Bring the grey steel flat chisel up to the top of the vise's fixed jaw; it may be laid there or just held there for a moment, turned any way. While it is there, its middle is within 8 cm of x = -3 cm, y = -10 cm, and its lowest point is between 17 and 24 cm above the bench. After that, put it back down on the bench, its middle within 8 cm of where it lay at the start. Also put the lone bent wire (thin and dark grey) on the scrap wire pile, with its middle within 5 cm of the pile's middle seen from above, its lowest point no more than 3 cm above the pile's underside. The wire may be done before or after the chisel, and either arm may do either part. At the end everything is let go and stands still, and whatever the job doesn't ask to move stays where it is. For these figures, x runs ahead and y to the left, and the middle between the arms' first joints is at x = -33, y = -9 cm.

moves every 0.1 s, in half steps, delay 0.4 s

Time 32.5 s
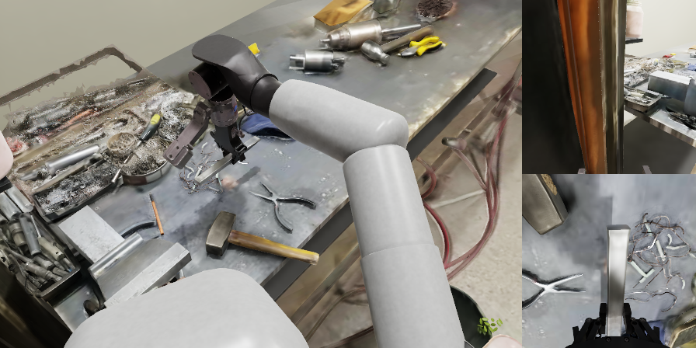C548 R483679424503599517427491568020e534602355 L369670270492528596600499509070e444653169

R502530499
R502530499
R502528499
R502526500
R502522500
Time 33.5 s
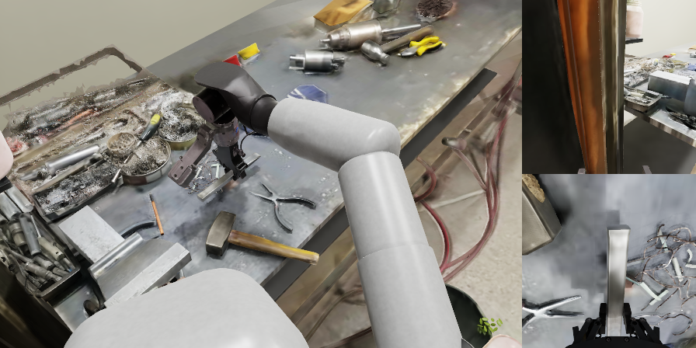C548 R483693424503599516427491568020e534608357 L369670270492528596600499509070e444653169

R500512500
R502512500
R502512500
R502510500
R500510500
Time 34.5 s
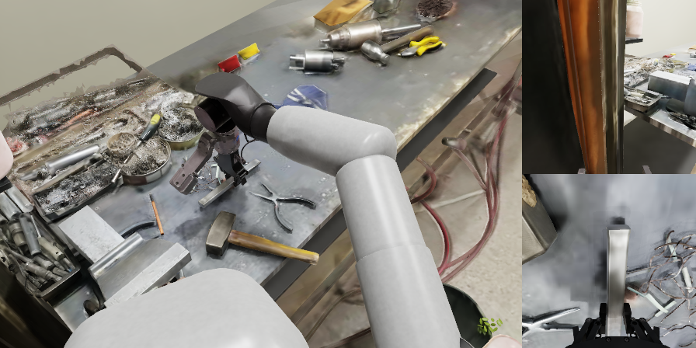C548 R483698423503599516427491568020e533610357 L369670270492528596600499509070e444653169

R500510500
R500510498
R500508500
R500504500
hold
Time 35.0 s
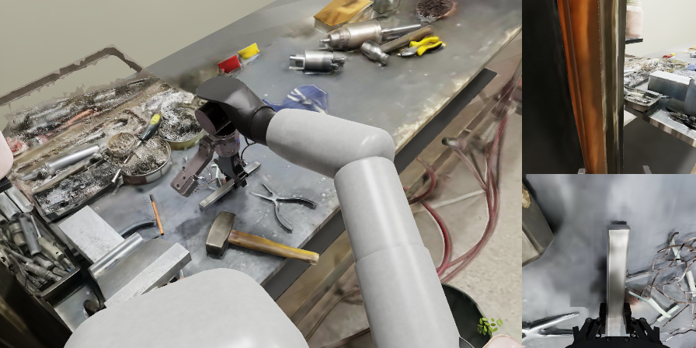C548 R483700424503599516427491568020e533612357 L369670270492528596600499509070e444653169

R500504498
R500504498
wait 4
R502502499498500500514
R502502499498500500509
R500502498500500500507
hold
hold
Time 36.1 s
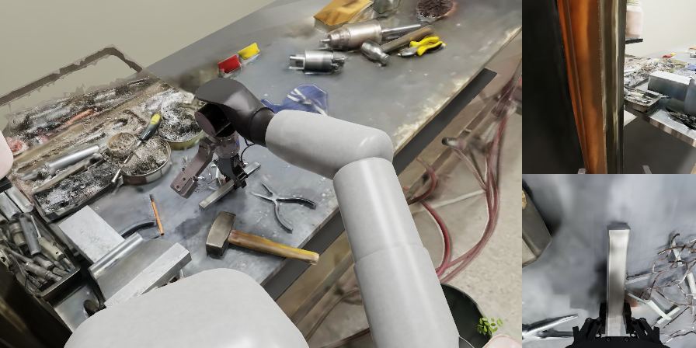C548 R483701424503599517427491568021e532612357 L369670270492528596600499509070e444653169

hold
R500488498
R500476500
R499466504
R499462506502500500507
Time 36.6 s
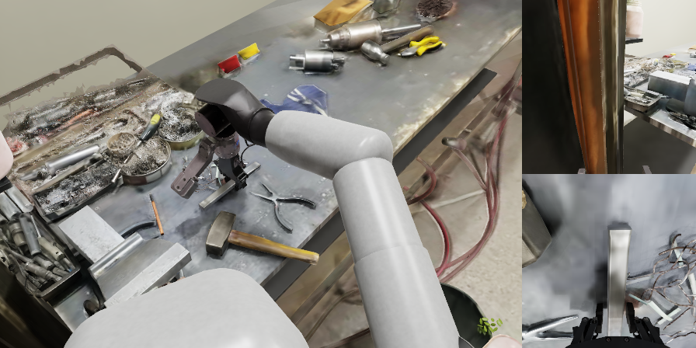C548 R483701424503599517427491568028e532612357 L369670270492528596600499509070e444653169

R499462504502500500507
R499462504501500502505
R499462506
R497460505
R497472505
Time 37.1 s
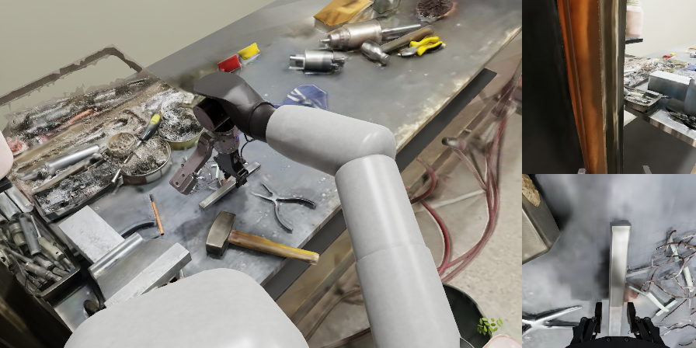C548 R483697423504599516427492567033e533610357 L369670270492528596600499509070e444653169

R497472505
R497468503
R497468505
R497480505
R499488504
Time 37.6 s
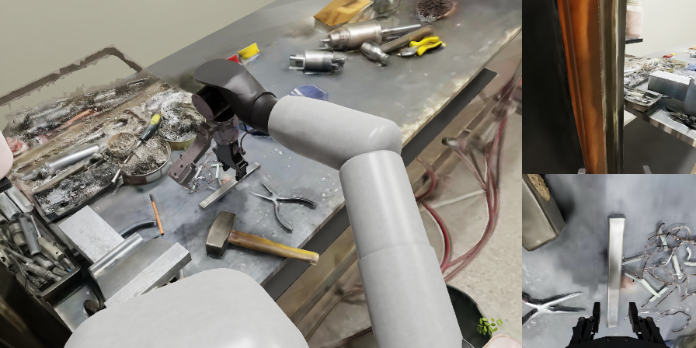C548 R483690423504599516426492567035e534606356 L369670270492528596600499509070e444653169

R499492504
R499492504
R497492503
R497492503
R499494504
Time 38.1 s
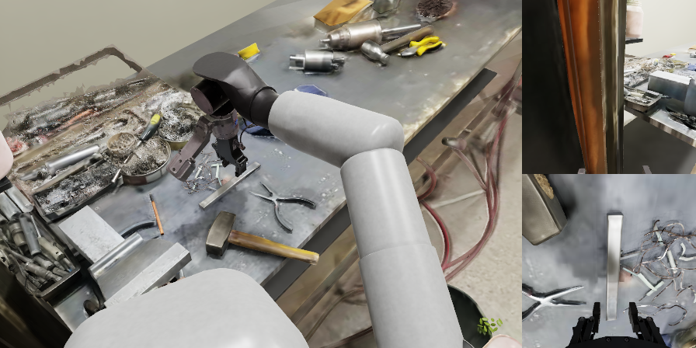C548 R483687423503599516427492567035e534605356 L369670270492528596600499509070e444653169

R500496502
hold
hold
hold
hold
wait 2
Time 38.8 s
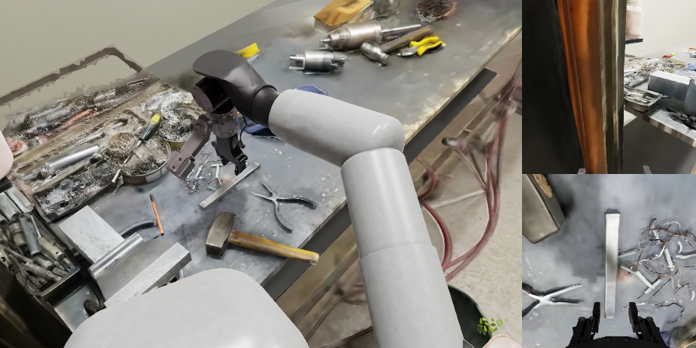C548 R483686424503599517427491567035e534605356 L369670270492528596600499509070e444653169

hold
hold
hold
hold
hold
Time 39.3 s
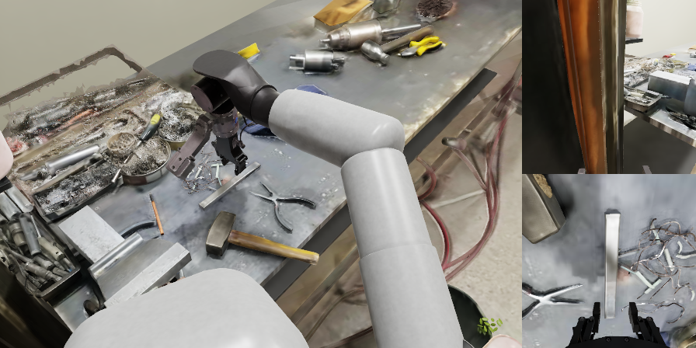C548 R483686424503599517427491567035e534605356 L369670270492528596600499509070e444653169

hold
hold
hold
hold
hold
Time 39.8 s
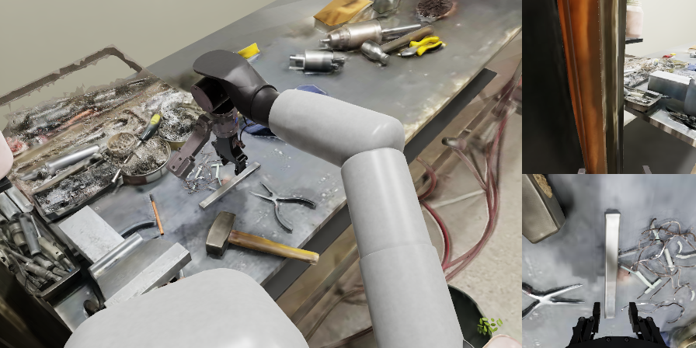C548 R483686424503599517427491567035e534605356 L369670270492528596600499509070e444653169

done
